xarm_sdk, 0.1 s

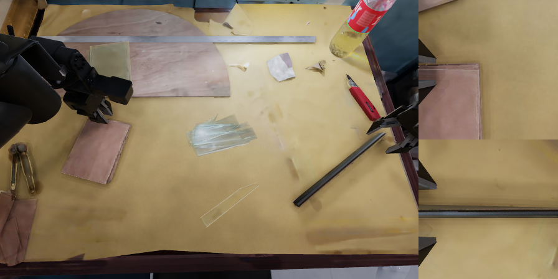R 333 -454 60, -15 22 -96, 83 56 0, 58. L 420 311 51, -8 2 -100, -96 25 9, 21. Camera 160 30 572, 33 -3 -94, -2 -100 2
right.set_servo_cartesian([333.4, -454.0, 60.2, -180.0, -15.5, 123.9])
right.set_gripper_position(459)
left.set_servo_cartesian([420.4, 311.3, 51.1, 175.0, 0.0, -104.6])
left.set_gripper_position(169)

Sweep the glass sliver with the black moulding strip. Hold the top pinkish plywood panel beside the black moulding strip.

right.set_servo_cartesian([334.4, -454.4, 54.2, -180.0, -15.4, 123.9])
right.set_gripper_position(447)
left.set_servo_cartesian([420.3, 311.4, 47.8, 175.1, 0.0, -104.5])
left.set_gripper_position(159)
